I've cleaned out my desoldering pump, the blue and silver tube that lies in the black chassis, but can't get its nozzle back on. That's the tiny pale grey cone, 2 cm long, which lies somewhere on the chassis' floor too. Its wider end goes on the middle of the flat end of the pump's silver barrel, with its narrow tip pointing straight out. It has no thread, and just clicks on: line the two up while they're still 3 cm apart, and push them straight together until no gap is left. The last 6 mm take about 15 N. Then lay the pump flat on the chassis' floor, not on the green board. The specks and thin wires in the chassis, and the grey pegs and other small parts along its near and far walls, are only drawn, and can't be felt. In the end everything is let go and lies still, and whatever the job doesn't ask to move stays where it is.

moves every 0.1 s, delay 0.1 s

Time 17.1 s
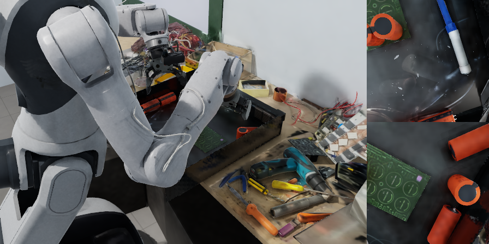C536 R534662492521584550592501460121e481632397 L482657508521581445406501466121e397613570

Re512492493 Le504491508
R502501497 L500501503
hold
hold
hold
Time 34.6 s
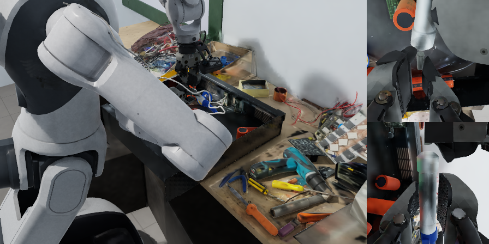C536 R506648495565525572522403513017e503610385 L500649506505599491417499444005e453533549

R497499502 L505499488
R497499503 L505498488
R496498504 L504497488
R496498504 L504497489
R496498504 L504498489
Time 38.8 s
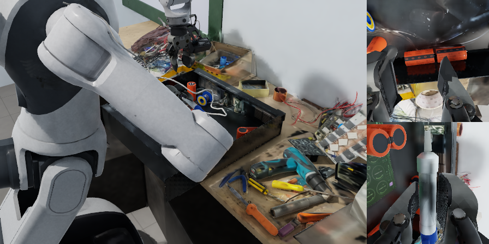C536 R499653495552550569545415528017e503609383 L493643530506599488417498445037e436531566

R487503504495498511490 L493490535500499500511
R487503504495498510490 L493490535500500500507
R485504504494498512490 L497493520e485504511
R482507504492498514490 L500497507e493505507
R482507506492498515490
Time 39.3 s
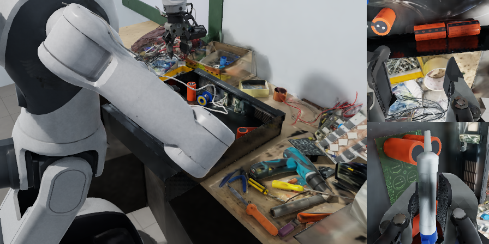C536 R491657495538569562561431539017e504609387 L491639543507599488417499445048e427530572

R482510507492498515490e499507513
R484516510492498515490e498509516
R482521512492498516490
R482524514492498515490
R482526514491498515490
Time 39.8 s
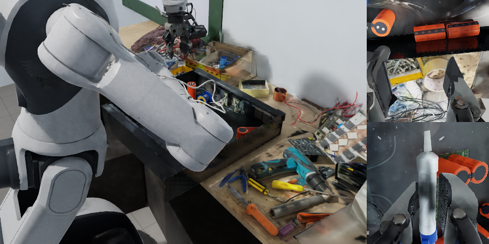C536 R481666498513585550575458551017e504612394 L491639543506599488417499445048e427531573

R481527514491498516490
R482525515492499516490
R489515511495499509490
R491514509496499507490
R489516507496499508490
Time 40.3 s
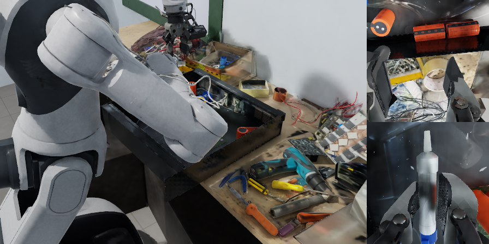C536 R474678503491592538580484558017e503616404 L491639543506599488417499445048e427531573

R491516507496499508490
R493510505498499505490
R496508505499500503490
R496509503499500503490
R496509502498500503490
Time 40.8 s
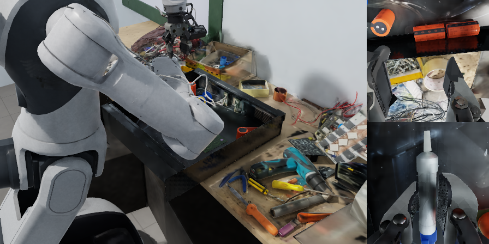C536 R471684505483593533580494559017e501618408 L491639543506599488417499445048e427531573

R496508502499500503490
R496507502
R496507501499499502490
R495507501
R496506502499500502490
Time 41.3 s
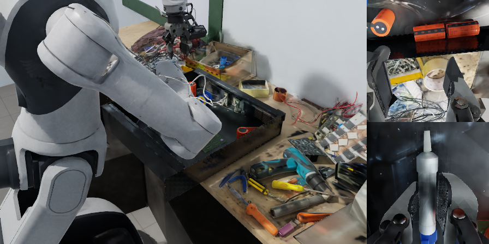C536 R470687506480593531580498559017e500618410 L491639543506599488417499445048e427531573

R497504501
R498502500
R498502500
R498502500
R498502499
R498502499
R498502499
R498502499
R499501499500500501514
R500500500500500501507
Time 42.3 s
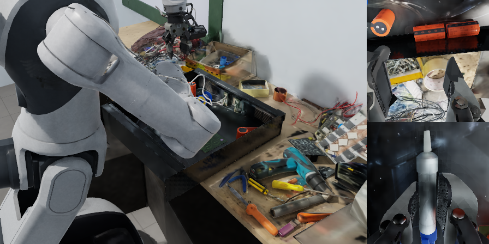C536 R470688506478593531580499559017e500619411 L491639543506599488417499445048e427531573

R500500499499500500521
R500499500500500500514
R500499502501500500510
R500498502
hold
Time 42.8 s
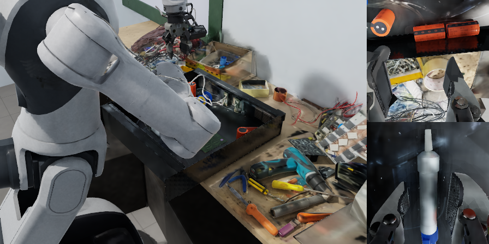C536 R470689506478593531581499559038e500619411 L491639543506599488417499445048e427531573

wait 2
R501483500
R501466499
R504452500501500500517
R506449498501500500517
R508445497501500499527
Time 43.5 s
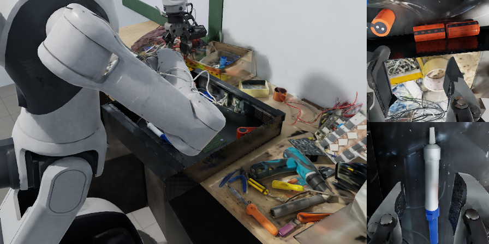C536 R469675505477593530580501559049e503615410 L491639543506599488417499445048e427531573

R508444495501500499519
R506465499501500499511e514480500
R504488501e509487501
hold
hold
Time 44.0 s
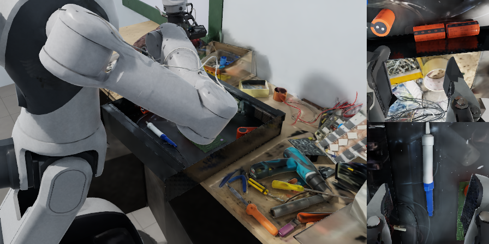C536 R472658504478593530581500559071e509608410 L491639543506599488417499445048e427531573

hold
hold
hold
hold
hold
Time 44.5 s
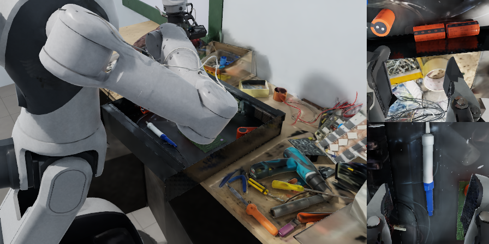C536 R472658503478593530581500559071e509608410 L491639543506599488417499445048e427531573

hold
hold
hold
hold
hold
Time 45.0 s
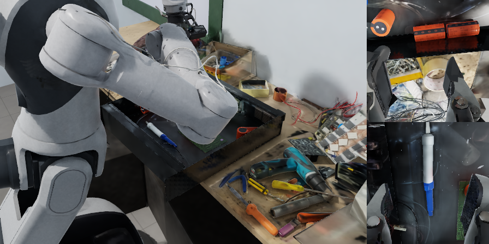C536 R472658503478593530581500559071e509608410 L491639543506599488417499445048e427531573

hold
hold
hold
hold
hold
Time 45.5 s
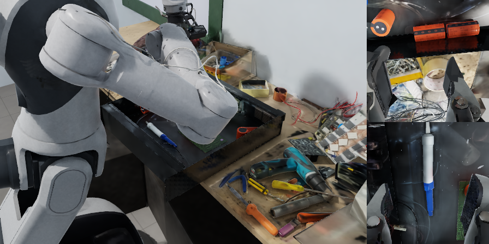C536 R472658503478593530581500559071e509608410 L491639543506599488417499445048e427531573

done
